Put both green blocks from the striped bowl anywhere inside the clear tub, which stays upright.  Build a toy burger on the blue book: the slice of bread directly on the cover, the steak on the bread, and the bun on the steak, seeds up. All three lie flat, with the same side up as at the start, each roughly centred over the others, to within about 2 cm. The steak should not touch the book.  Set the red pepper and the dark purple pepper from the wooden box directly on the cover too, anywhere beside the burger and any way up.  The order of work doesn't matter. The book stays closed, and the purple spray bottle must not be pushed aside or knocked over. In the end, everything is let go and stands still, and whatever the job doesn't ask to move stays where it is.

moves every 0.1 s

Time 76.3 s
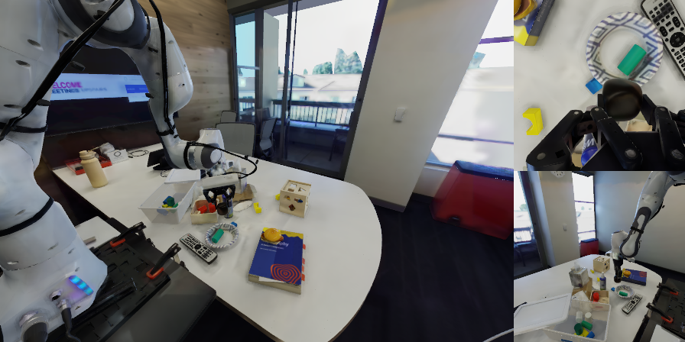C526 R464625411505600496404504474050e427469354

R562510432
R562512434
R562514436501498502490
R564516439501498502490
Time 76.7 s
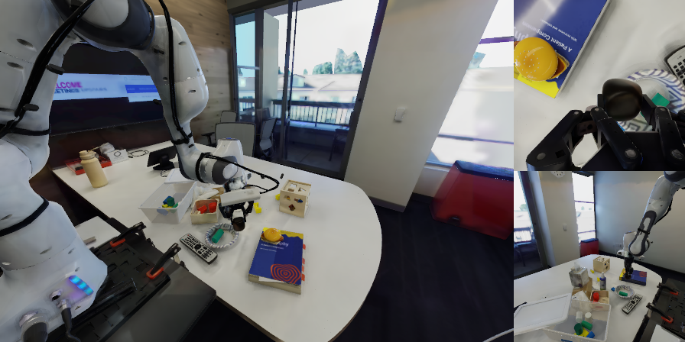C526 R482629393505600496403504474050e435471347

R563518444501497501490
R560520449501497501490
R550521459501497501490
R541522468501497501490
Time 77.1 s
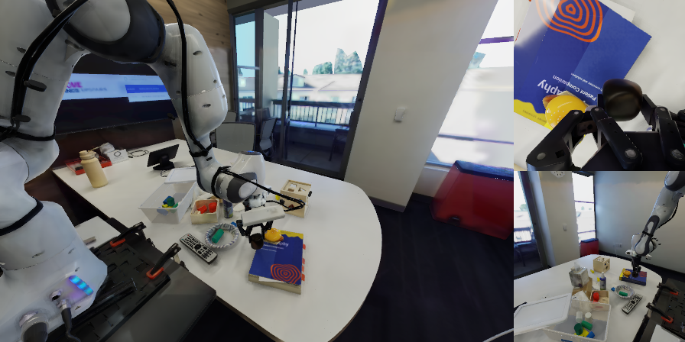C526 R502636374505600495403503474050e445478339

R528519480501497501490
R519515488501498501490
R511512495502498501490
R508509497502498501490
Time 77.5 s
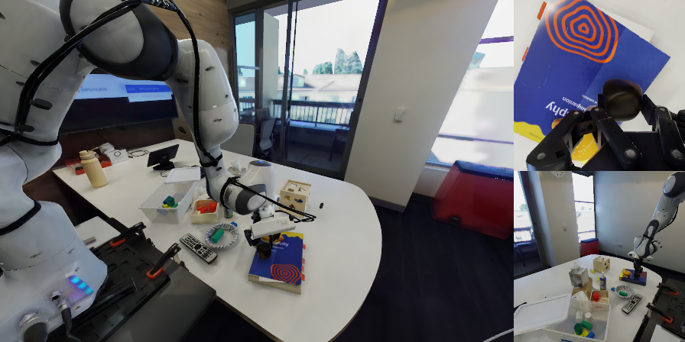C526 R508642369504600495403503474050e450483338

R505506498501498501490
R503504498
R502502498
R501502498
R501502497
R501502497
R501502497
R501502497
R501502497
R501502497
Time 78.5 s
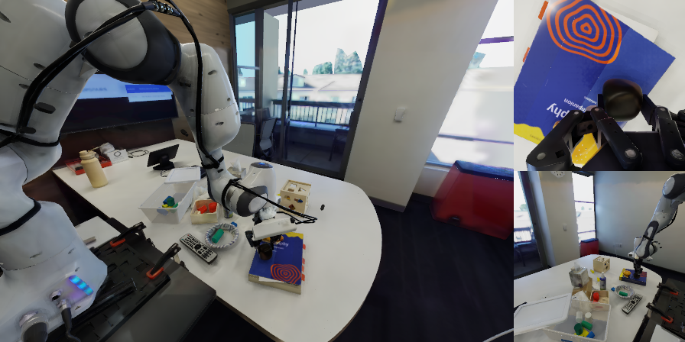C526 R509643369504600495403503474050e451485338

R501502497501498501514
R501502497501498501510
R501502497501498501510
R501502498501498501505
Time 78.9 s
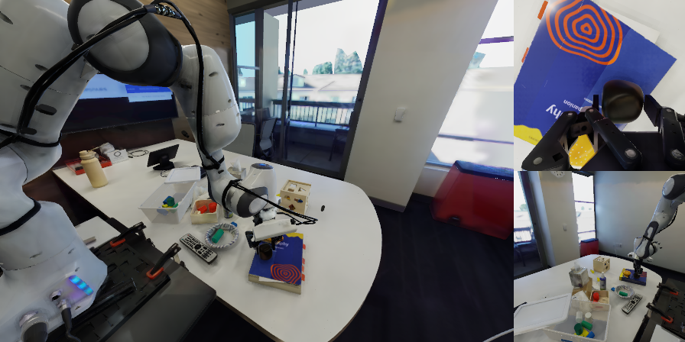C526 R509644369504600495404503473060e452485338

hold
R500497500
R499496501
R498496503
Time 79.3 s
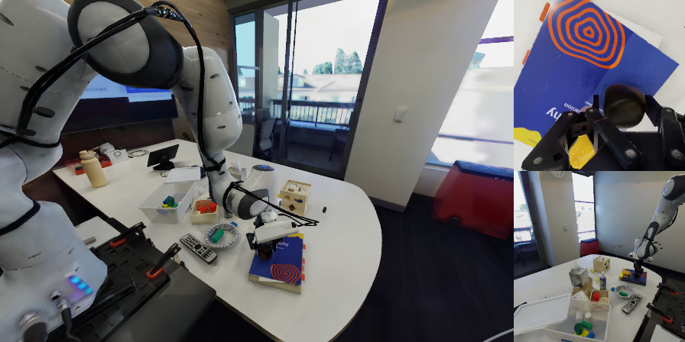C526 R509644368504600496404503472060e452486337

R497496503
R497496502
R498496500
R498489499
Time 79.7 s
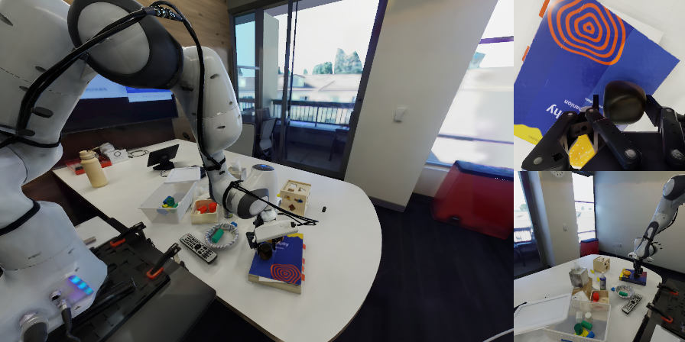C526 R509644369504600497404503472060e452486337

R498482498
R497466497
R494453495
R491432493497500501500
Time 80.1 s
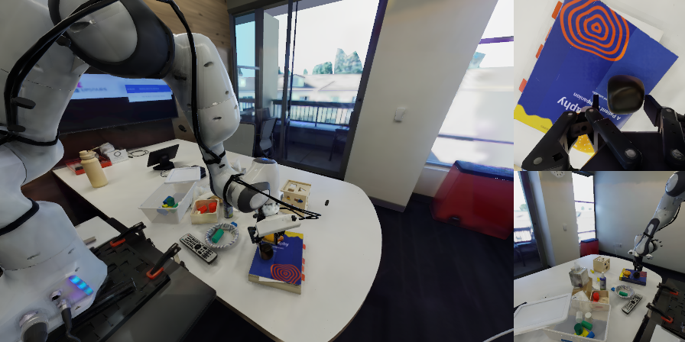C526 R511636370505600498404504473060e449481335

R488415492495501501500
R486412492494501501500
R483414493493502501500
R476434500494502501500
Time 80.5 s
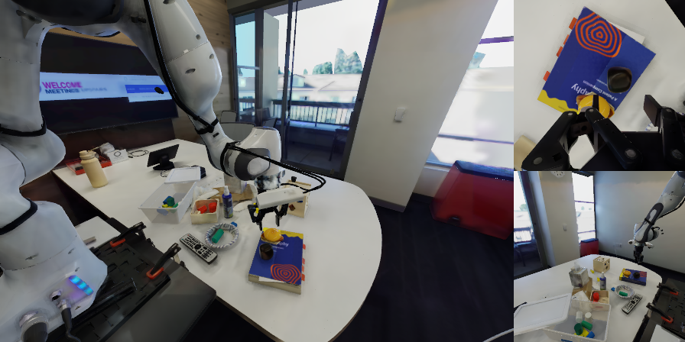C526 R512615371505600495404504473060e438468331

R470452508494502502500
R458475524494502502500
R450490538493504501500
R440498554492505501460
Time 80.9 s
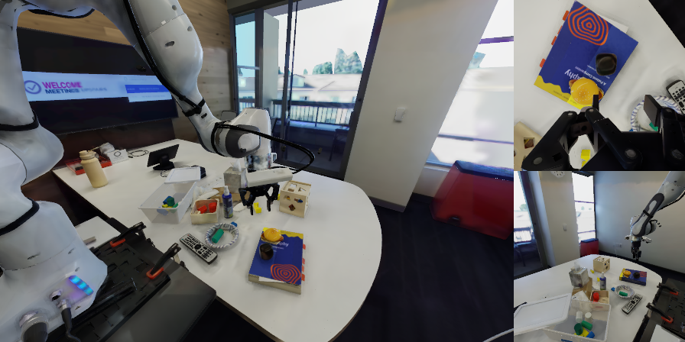C526 R502603379504600491404501474058e428461334

R435501563491505500460
R435500566489505498460
R439499565488505497460
R443498565488506496463
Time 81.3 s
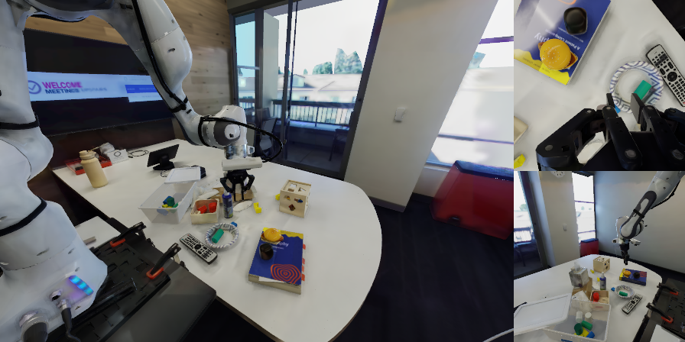C526 R480604401502599484403498477022e423461343

R448499567488506496472
R451502569488506496483
R453506570488506496492
R453508572488506496500
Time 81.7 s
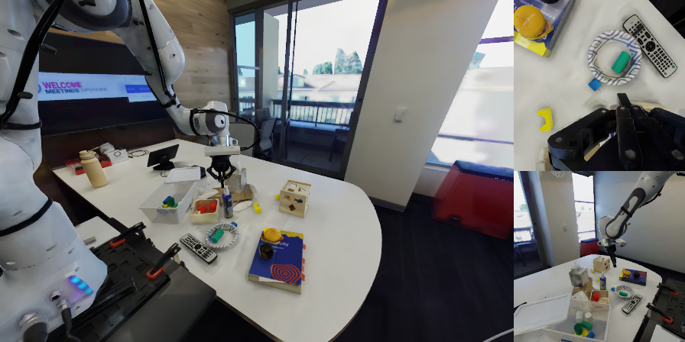C526 R460602422502597475402497480000e419464353

R453509573488506495500
R456510572489506495500
R458510571490506495500
R468516559491505495500
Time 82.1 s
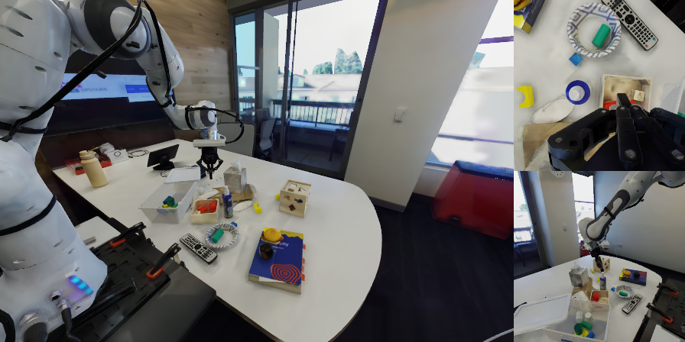C526 R443602442503595468401497483000e418472366

R477522548492505496500
R490539532493505496500
R500554519493505496500
R508570509493505495500
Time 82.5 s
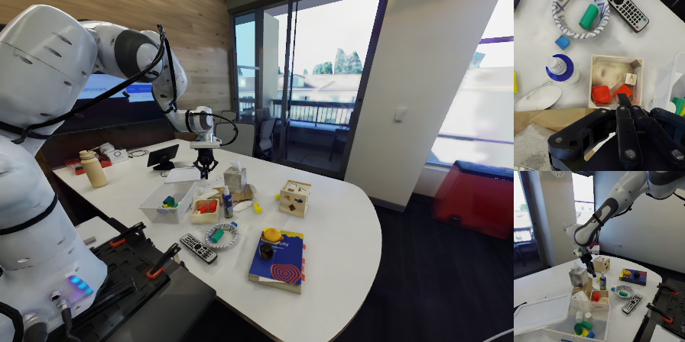C526 R436611452501593464401495486000e418483377

R512581504492504494500
R512575504494503493500
R511566507496502493500
R511548508498501493500
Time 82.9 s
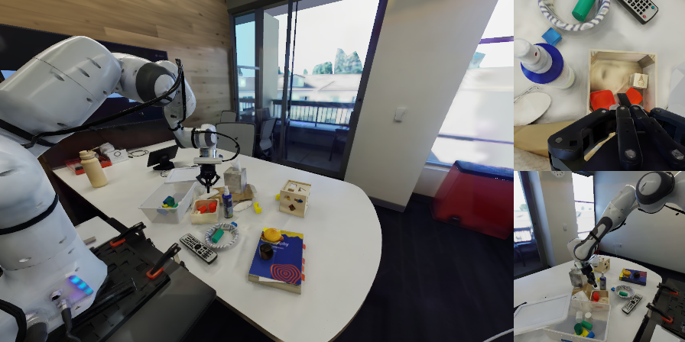C526 R436631450499591459401493488000e420496384

R512533509499501492500
R512521508500501492500
R512515507500500492500
R511511505499500492500
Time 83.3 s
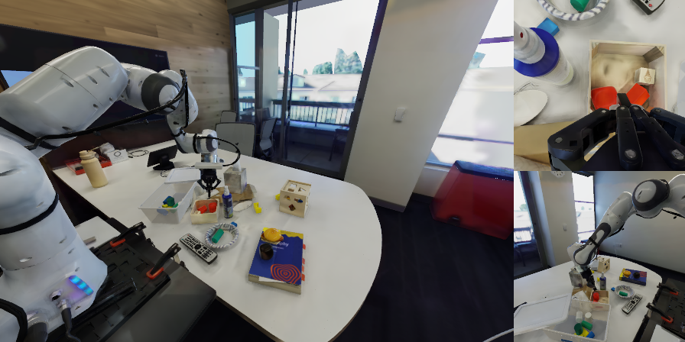C526 R436636452499591459401494489000e421501386

R511509503499500493500
R511508502499500493500
R511508502499500493500
R510508502499500493500
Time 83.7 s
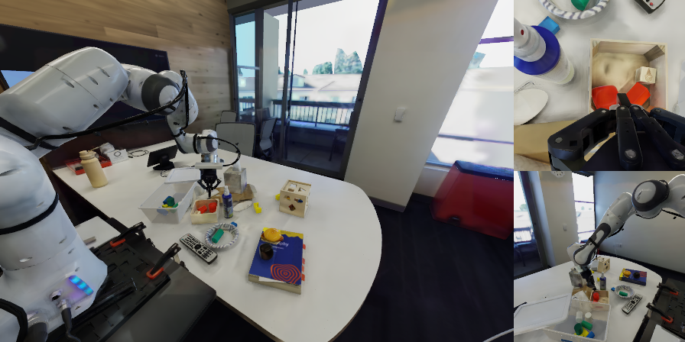C526 R436636452499591459401494489000e421501386

R510508501499500493500
R508507501499500494500
R505505501499500496500
R502503502
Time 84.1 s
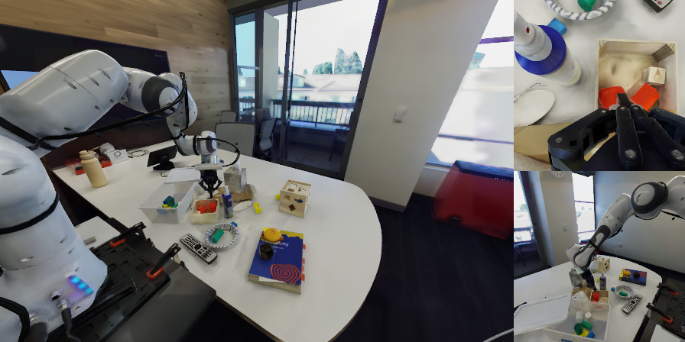C526 R438638452504591458401499488000e419503387

R501501501
R501499500
R501498499
R500498498
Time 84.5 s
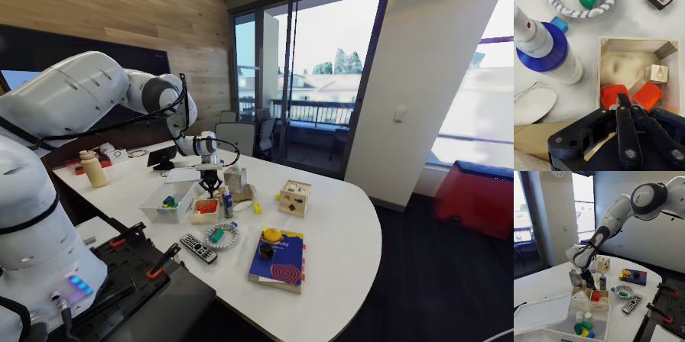C526 R439639453505591458401500488000e419504388

R500498498
R499498498
R499498498
R499498498
R499498498
R499498498
R499498498
R499499498
R499499499
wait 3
R499505503
R499510507500501500500
R499515508
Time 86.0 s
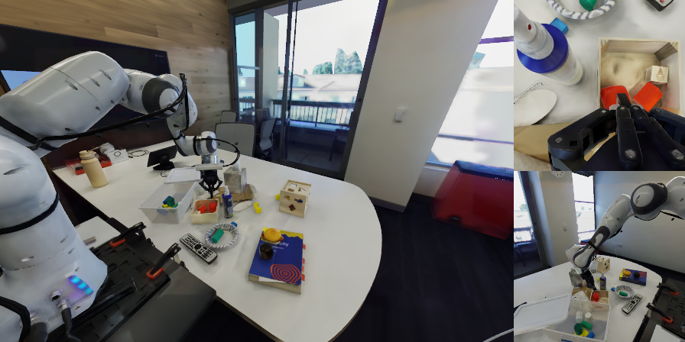C526 R439639453505591458401500489000e419504388

R499519510
R499520509
R498519508
R498517507
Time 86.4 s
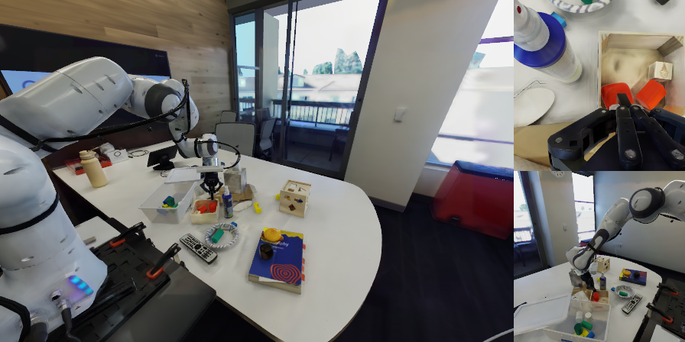C526 R439642453504591458401500489000e420507389

R499515507
R499513507
R499513506
R500513506
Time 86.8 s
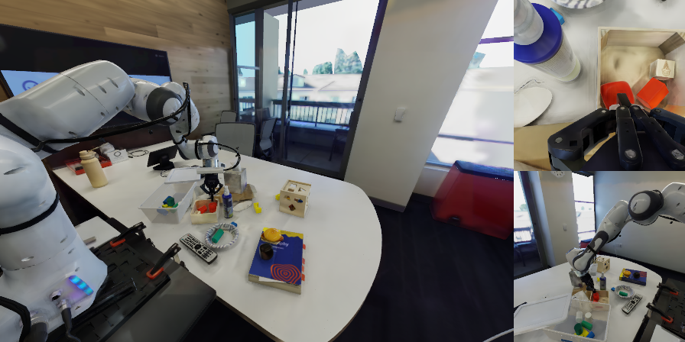C526 R439645454504591458401499490000e420510389

R500513506
R500514506
R500515506
R500515506
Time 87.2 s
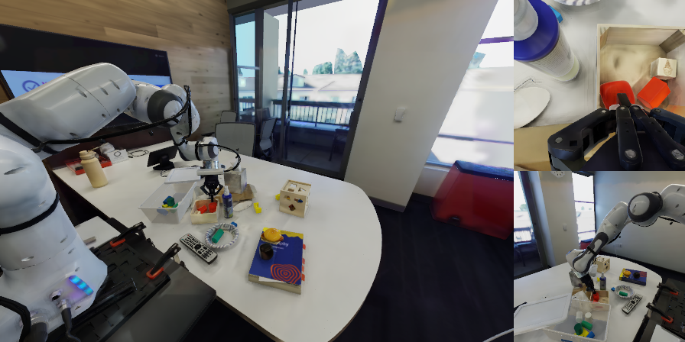C526 R438647454503590457401499490000e420511390

R501516506
R501515506
R502514506
R502514502
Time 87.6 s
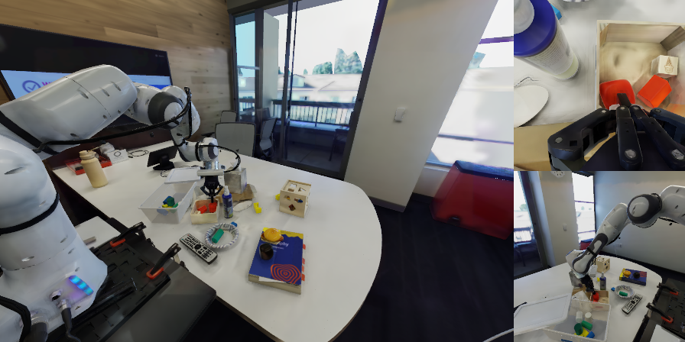C526 R438647454503591458401499490000e420512390

R502514500
R502514495
R503514490
R503514486
R504514481
R504514476
R504514473
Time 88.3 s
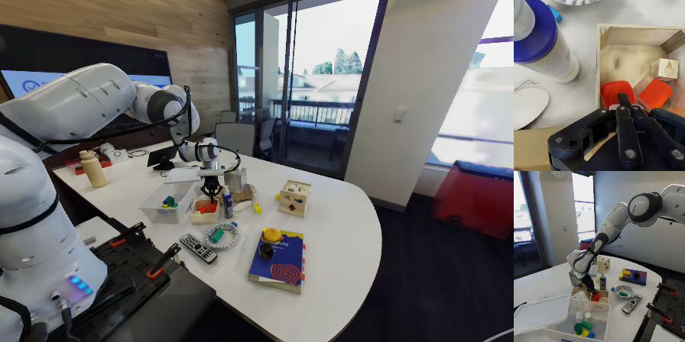C526 R438647453503590457401499490000e420511389

R504514472
R504515472
R503514475
R502513478
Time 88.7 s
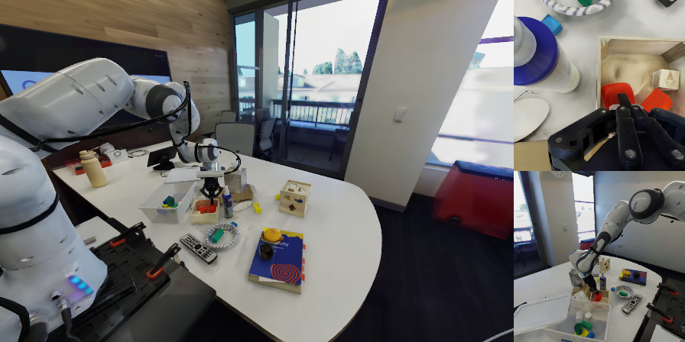C526 R439647449503590457401499490000e421508388

R502511484
R501509489
R501507493
R501504495
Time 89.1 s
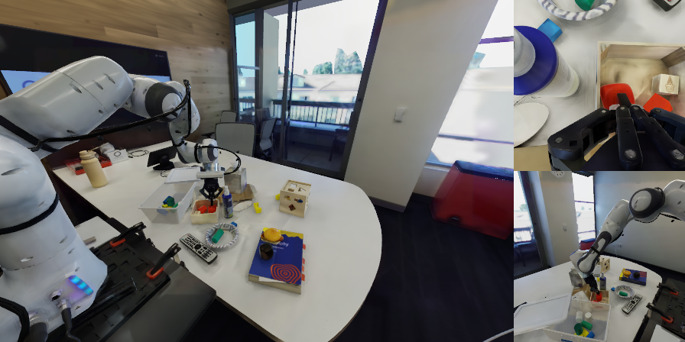C526 R439647447503590457401499489000e421507388

R501501497
R501498498
R500494499
R500491500
R500486500503506496500
R500483499505512494500
R499483498510523490500
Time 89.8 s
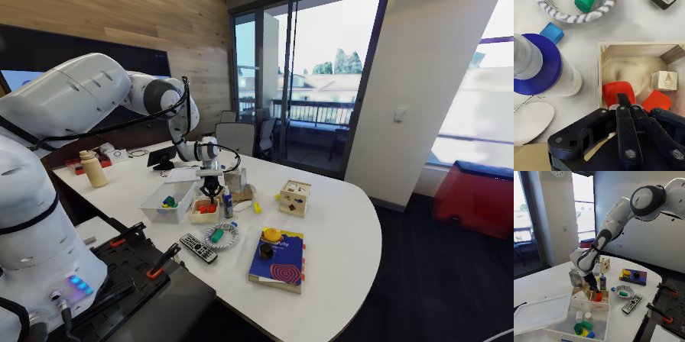C526 R440644448504591458400501493000e421505387

R498484497514531487500
R497485494516537486500
R497486491517541486500
R496486490517543487500
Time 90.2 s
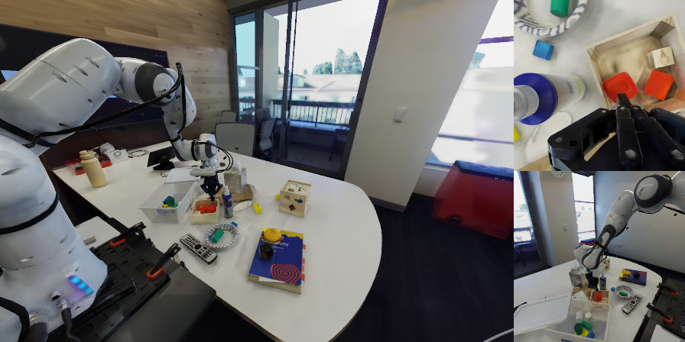C526 R440641449504596471406513530000e419496384

R496485490517543488500
R495485490517544490500
R495484491517544491500
R496484490517544493500
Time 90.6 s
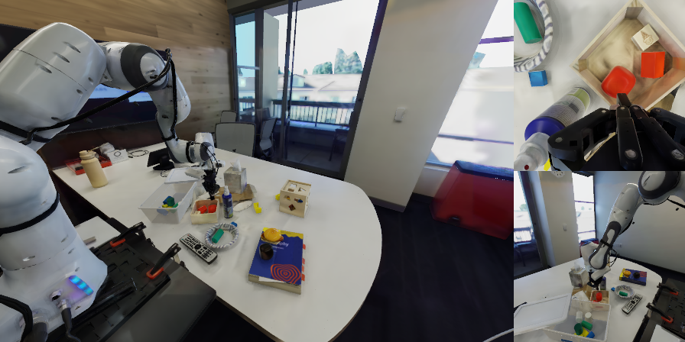C526 R440639449505599485428514568000e416488381

R497484490517544494500
R497492490516541496500
R497500490515537497500
R497506491510526498500
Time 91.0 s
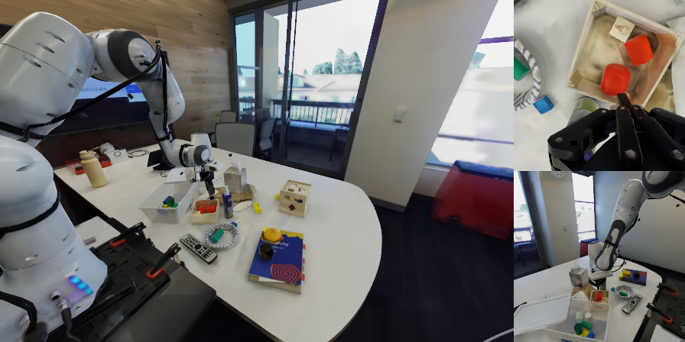C526 R439637448505600497456505590000e413484380

R498509493506516499500
R499508496504509499540
R501507500503505499540
R501506501503504499540
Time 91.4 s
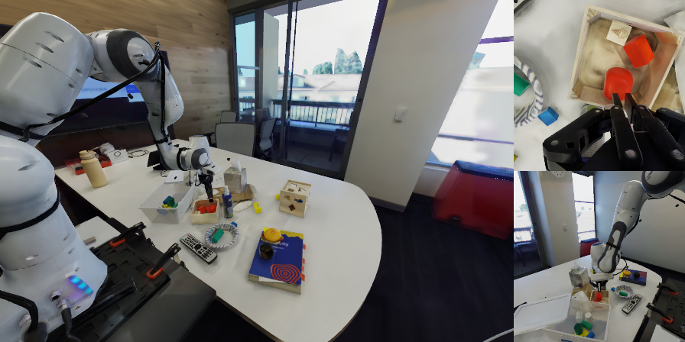C526 R439639446505600500467502594016e413484380

R501505501502503499540
R501504501502503499536
R501503501502503499527
R501503501502503499517
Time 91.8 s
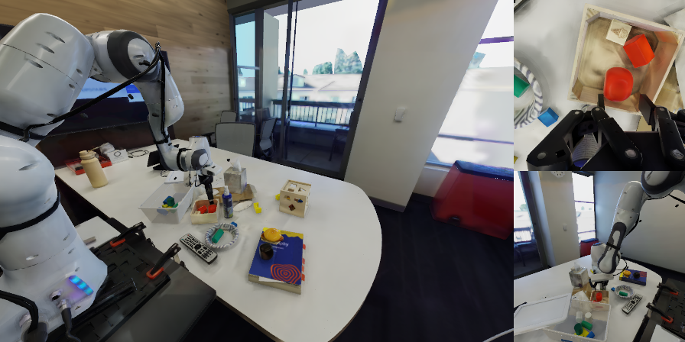C526 R439640446505600501468501595053e412484380

R501503501502502499508
R500502500
hold
hold
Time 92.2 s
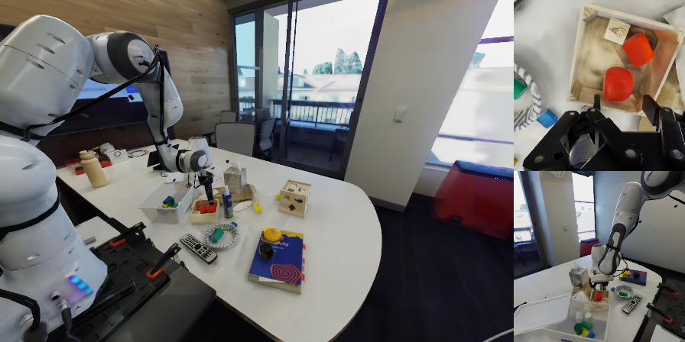C526 R439641446506600502469500595057e412485381

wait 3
R499507500
R497515500499499502500
R497525500498499503500
R496533501498498504500
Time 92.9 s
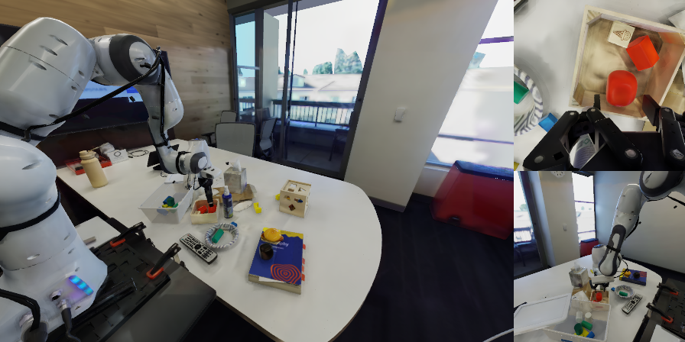C526 R438644444505600500470501595057e412486382

R498530505499498504500
R499526508500498503500
R501520509501498503500
R502515509501498502500
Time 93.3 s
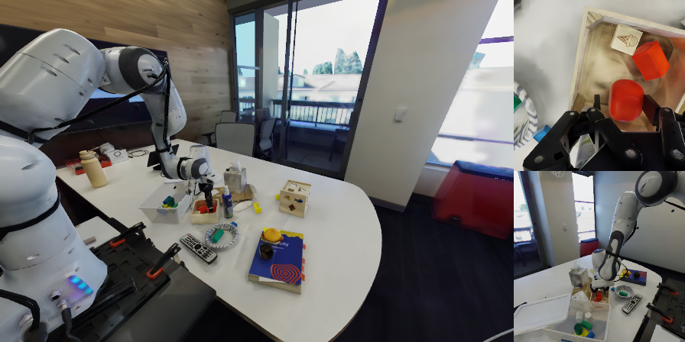C526 R437650444504600499470502595057e413491385

R502513509501498502500
R502513507501498502500
R501513506501498502500
R501513506501498502500
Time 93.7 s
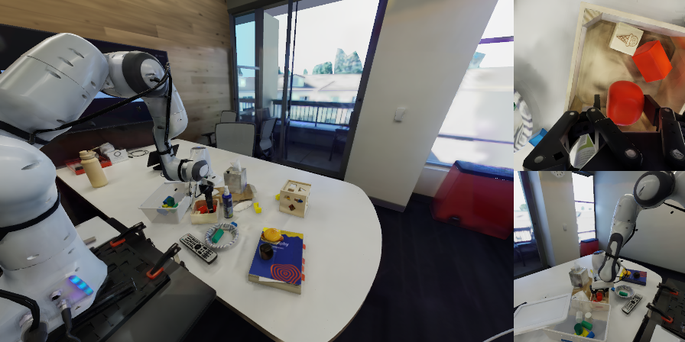C526 R437653444504600500470502595057e414494386

R502510506501498502500
R502507507501498502500
R502505507501498502500
R502503507501498502500
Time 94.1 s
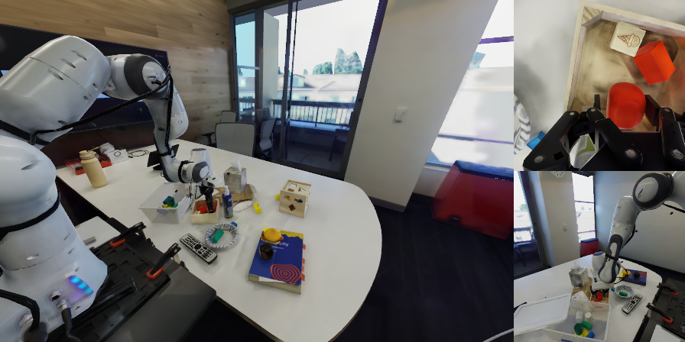C526 R438654444504600500470501595057e414495386

R501503507501498502500
R501503505
R501503503500499501460
R500502501499499501460
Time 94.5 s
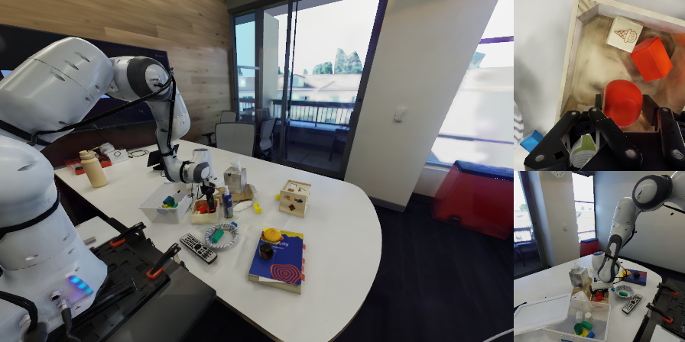C526 R438655446502600501468500595050e416496386

R499501500499499501460
R498500499499500500460
R498500498499500500460
R499500498499500500460
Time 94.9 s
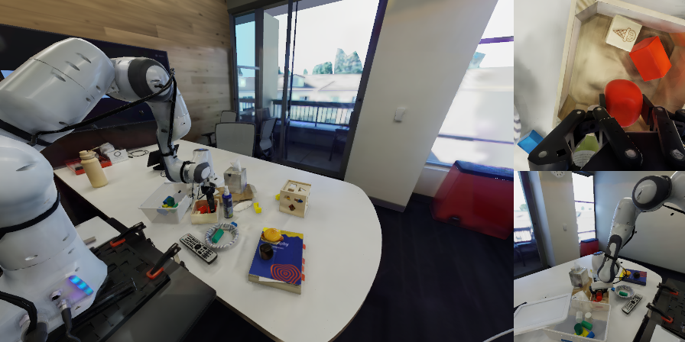C526 R438655446502600501468499595045e416496386

R499500498
R499500498
R499500498
R499500498
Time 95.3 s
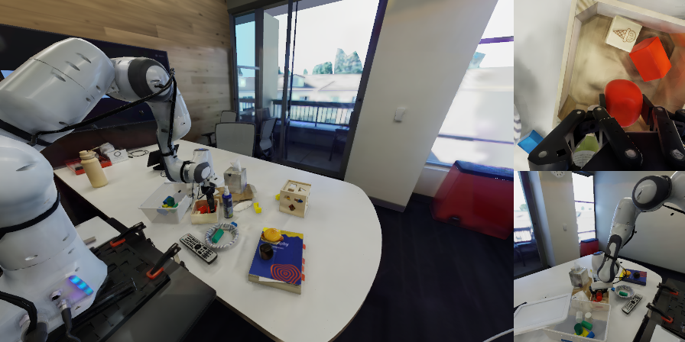C526 R438655446502600501468500595045e416496386

R499495498
R499490498
R499482498
R499474499
R500457499
R500443498
